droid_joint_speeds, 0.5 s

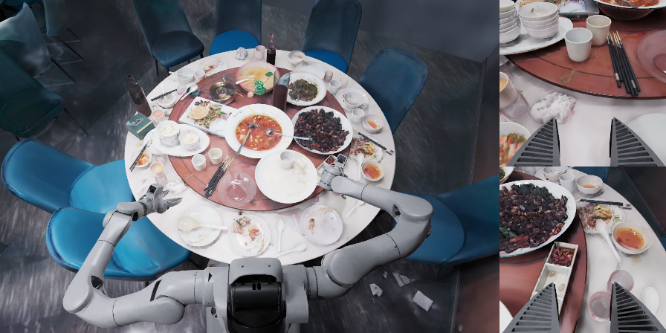R joints 35 -72 -133 -118 130 11 -63, 585 -421 176, 52 -36 -77, -56 -83 0, 75. L joints 104 72 -21 -109 -56 38 -21, 507 373 126, 59 -33 -74, -48 -88 0, 72. Camera -164 17 1430, 54 -1 -84, -3 -100 0

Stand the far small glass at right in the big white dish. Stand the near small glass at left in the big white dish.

[-0.21, 0.07, -0.09, 0.32, 0.19, 0.28, 0.18, 0.38, -1.05, -0.45, 0.62, 0.32, -0.38, 0.51, 1.11, 0.39]
